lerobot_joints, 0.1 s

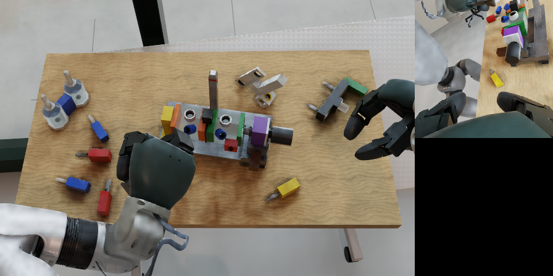R joints -47 -56 20 10 -9 47 67, 305 -188 205, -36 78 -52, 87 8 -49, 39, tips -27 53 125, -25 99 122, -53 37 50. L joints -63 51 -105 -29 112 77 -58, 289 105 183, 54 31 -78, 74 -63 26, 31, tips 19 61 120, 21 99 117, 49 35 46. Camera 1 3 803, 46 3 -89, 1 -100 -3
{"right_j1.pos": -47.4, "right_j2.pos": -56.0, "right_j3.pos": 20.2, "right_j4.pos": 10.0, "right_j5.pos": -9.3, "right_j6.pos": 47.2, "right_j7.pos": 66.5, "right_grip.pos": 41, "right_thumb_x.pos": -27.5, "right_thumb_y.pos": 53.1, "right_thumb_z.pos": 124.9, "right_index_x.pos": -25.4, "right_index_y.pos": 98.7, "right_index_z.pos": 121.9, "right_middle_x.pos": -52.5, "right_middle_y.pos": 37.0, "right_middle_z.pos": 50.3, "left_j1.pos": -63.0, "left_j2.pos": 51.0, "left_j3.pos": -104.6, "left_j4.pos": -28.5, "left_j5.pos": 111.7, "left_j6.pos": 76.8, "left_j7.pos": -57.8, "left_grip.pos": 33, "left_thumb_x.pos": 19.0, "left_thumb_y.pos": 60.6, "left_thumb_z.pos": 119.6, "left_index_x.pos": 21.1, "left_index_y.pos": 98.8, "left_index_z.pos": 116.9, "left_middle_x.pos": 49.1, "left_middle_y.pos": 34.7, "left_middle_z.pos": 46.5}

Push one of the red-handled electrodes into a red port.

{"right_j1.pos": -38.1, "right_j2.pos": -64.0, "right_j3.pos": 7.2, "right_j4.pos": 1.1, "right_j5.pos": -4.3, "right_j6.pos": 29.3, "right_j7.pos": 63.9, "right_grip.pos": 47, "right_thumb_x.pos": -27.3, "right_thumb_y.pos": 53.8, "right_thumb_z.pos": 124.8, "right_index_x.pos": -25.3, "right_index_y.pos": 98.1, "right_index_z.pos": 121.8, "right_middle_x.pos": -52.5, "right_middle_y.pos": 37.0, "right_middle_z.pos": 50.2, "left_j1.pos": -62.7, "left_j2.pos": 52.9, "left_j3.pos": -98.7, "left_j4.pos": -21.0, "left_j5.pos": 106.2, "left_j6.pos": 73.0, "left_j7.pos": -65.3, "left_grip.pos": 40, "left_thumb_x.pos": 18.9, "left_thumb_y.pos": 61.1, "left_thumb_z.pos": 119.5, "left_index_x.pos": 21.0, "left_index_y.pos": 98.7, "left_index_z.pos": 116.8, "left_middle_x.pos": 49.1, "left_middle_y.pos": 34.7, "left_middle_z.pos": 46.4}
